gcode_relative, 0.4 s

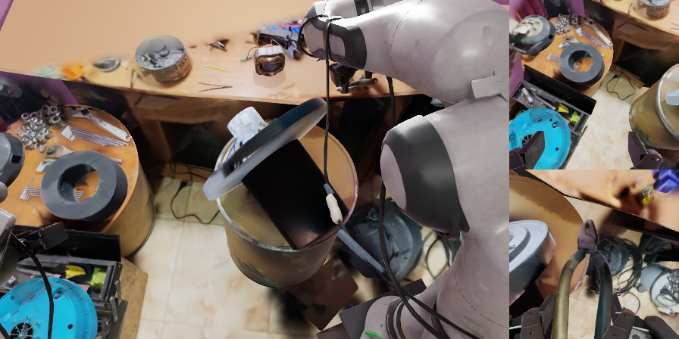R 558 -412 254, -10 -17 -98, 5 -98 17, 64. L 349 330 434, 47 1 -88, 1 -100 -1, 89. Camera 90 44 998, 40 -15 -90, -35 -94 0

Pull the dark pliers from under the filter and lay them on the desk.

T1 G91 G1 X50.9 Y-20.1 Z-44.6 A9.0 B-9.1 C10.4 S24.1
